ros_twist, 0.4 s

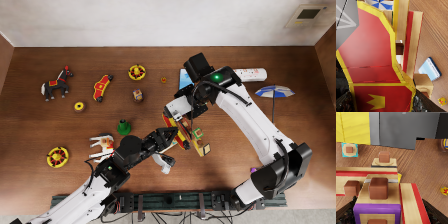R 305 -34 205, 8 37 -92, 81 51 28, 47. L 223 1 197, 56 -79 -26, 6 35 -94, 50. Camera 14 29 860, 39 -2 -92, -2 -100 1

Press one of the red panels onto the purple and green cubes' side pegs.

right_twist: {linear: {x: -0.002, y: -0.002, z: -0.005}, angular: {x: -0.01, y: 0.02, z: 0.00}}
right_gripper: {position: 0.001}
left_twist: {linear: {x: 0.002, y: -0.003, z: -0.001}, angular: {x: 0.00, y: 0.00, z: 0.00}}
left_gripper: {position: 0.008}
